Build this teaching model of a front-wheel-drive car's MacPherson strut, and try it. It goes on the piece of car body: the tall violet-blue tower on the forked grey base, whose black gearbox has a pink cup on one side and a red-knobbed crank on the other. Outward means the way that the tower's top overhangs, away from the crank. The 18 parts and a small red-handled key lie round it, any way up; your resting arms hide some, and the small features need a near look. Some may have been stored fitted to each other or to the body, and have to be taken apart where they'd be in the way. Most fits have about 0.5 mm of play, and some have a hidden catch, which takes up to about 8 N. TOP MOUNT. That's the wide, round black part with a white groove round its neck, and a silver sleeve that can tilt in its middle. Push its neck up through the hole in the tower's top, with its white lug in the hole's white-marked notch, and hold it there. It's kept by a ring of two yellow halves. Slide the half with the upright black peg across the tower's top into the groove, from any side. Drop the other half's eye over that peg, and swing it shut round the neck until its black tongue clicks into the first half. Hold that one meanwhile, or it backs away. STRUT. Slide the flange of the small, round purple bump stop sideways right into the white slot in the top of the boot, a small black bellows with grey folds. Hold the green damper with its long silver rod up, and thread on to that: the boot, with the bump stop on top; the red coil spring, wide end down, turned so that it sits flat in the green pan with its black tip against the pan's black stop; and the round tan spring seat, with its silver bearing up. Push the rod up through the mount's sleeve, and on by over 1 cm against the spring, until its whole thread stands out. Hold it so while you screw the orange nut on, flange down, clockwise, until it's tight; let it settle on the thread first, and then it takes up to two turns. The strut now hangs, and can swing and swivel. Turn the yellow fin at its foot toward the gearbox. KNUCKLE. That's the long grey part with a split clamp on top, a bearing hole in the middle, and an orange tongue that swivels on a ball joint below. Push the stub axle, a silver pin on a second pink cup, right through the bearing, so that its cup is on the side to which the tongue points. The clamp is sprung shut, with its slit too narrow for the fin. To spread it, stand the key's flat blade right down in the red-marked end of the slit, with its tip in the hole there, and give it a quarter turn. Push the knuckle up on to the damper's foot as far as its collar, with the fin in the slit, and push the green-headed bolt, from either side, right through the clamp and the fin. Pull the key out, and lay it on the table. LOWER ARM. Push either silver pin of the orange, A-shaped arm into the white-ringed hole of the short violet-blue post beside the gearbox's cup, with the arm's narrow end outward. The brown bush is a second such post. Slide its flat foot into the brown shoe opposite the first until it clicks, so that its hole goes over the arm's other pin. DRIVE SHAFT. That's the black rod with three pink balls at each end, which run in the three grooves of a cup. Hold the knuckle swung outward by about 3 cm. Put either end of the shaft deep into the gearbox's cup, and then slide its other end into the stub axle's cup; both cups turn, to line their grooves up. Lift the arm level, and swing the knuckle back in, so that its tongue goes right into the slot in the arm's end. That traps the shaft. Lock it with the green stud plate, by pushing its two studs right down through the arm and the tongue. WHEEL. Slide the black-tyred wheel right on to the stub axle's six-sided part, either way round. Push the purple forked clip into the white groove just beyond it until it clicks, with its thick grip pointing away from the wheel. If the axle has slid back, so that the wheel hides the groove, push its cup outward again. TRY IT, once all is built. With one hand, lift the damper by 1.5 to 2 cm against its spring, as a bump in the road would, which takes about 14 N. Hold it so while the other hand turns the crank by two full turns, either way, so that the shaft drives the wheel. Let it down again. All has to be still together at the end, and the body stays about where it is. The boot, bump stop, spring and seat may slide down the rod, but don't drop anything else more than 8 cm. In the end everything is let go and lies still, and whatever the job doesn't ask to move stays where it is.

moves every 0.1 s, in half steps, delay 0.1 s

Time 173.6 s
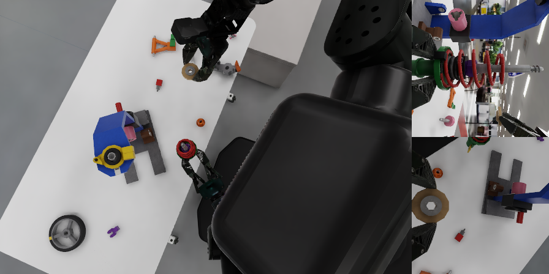C580 R486685331457588479453499588052e582582362 L484713277445499584584497555026e521656173

R492468445501484502490
R490462432501480502490
R489472456501486502490
R489472456499486503490
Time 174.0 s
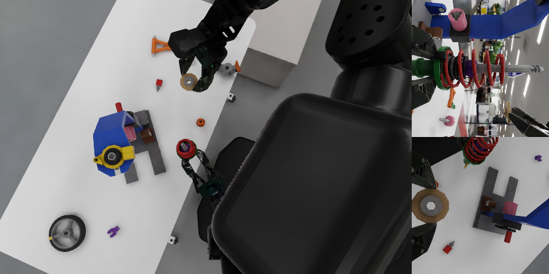C580 R486680321460588474444499583052e580584363 L484713277445499584584497555026e521656173

R492468445501482502490
R491462430499480503490
R489472456499486503490
R490472457501486502490
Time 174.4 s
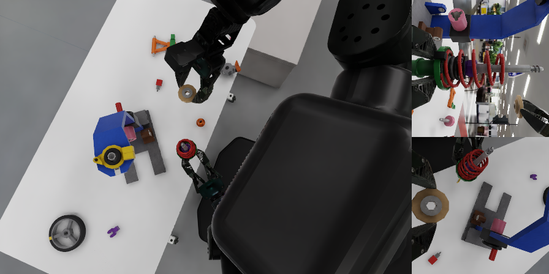C580 R485675310463588469435499576052e575588364 L484713277445499584584497555026e521656173

R493468447503484501490
R486460430500480504490e453556498
R487472457500486504490e469544497
R493476451497486502490
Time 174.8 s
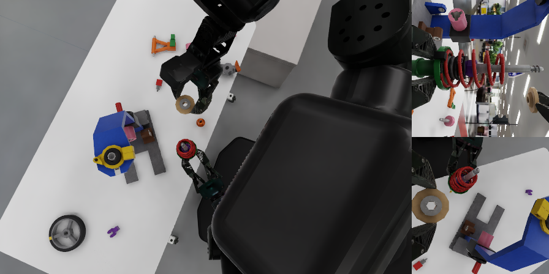C580 R484670300466588467427498569052e567595364 L484713277445499584584497555026e521656173

R498472444500484500490
R489460431499480503490
R485470456500486504490
R486480455500482504490
